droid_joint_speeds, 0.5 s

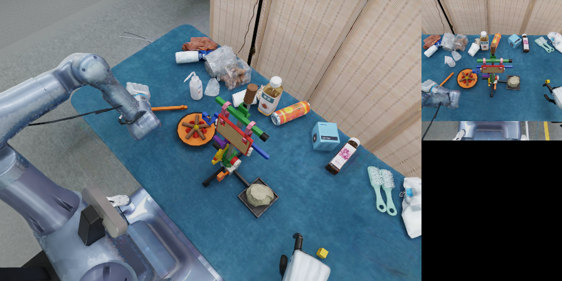R joints 5 -73 16 -79 -108 78 2, 357 -330 169, 40 52 -76, 76 27 59, 55, tips -10 90 126, -22 135 145, -24 79 88, -41 80 80, -57 82 66. L joints -81 -93 2 -74 -63 83 50, 369 388 45, -9 6 -99, 57 82 0, 32, tips 0 97 121, 19 124 149, 19 78 80, 37 82 73, 54 83 64. Camera 181 -221 850, 32 34 -89, 73 -68 0

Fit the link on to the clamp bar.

[0.00, 0.00, 0.00, 0.00, 0.00, 0.00, 0.00, 0.36, 0.000, 0.000, 0.000, 0.000, 0.000, 0.000, 0.000, 0.000, 0.000, 0.000, 0.000, 0.000, 0.000, 0.000, 0.000, 0.05, -0.11, 0.01, 0.10, 0.04, -0.02, -0.02, 0.59, 0.000, 0.000, 0.000, 0.000, 0.000, 0.000, 0.000, 0.000, 0.000, 0.000, 0.000, 0.000, 0.000, 0.000, 0.000]
